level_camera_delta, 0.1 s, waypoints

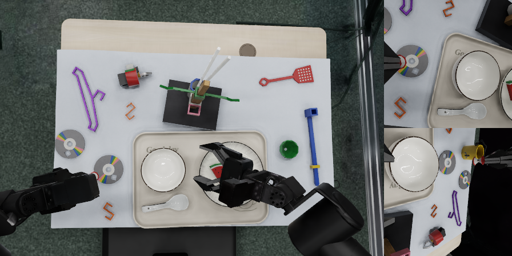R 81 733 -41, -74 62 27, 16 -22 96, 71. L -190 727 -82, 35 93 11, 24 2 -97, 2. Camera 867, 8 100 6, 100 -8 0

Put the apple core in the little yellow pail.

R537515500498510502501 L485504494499511512498
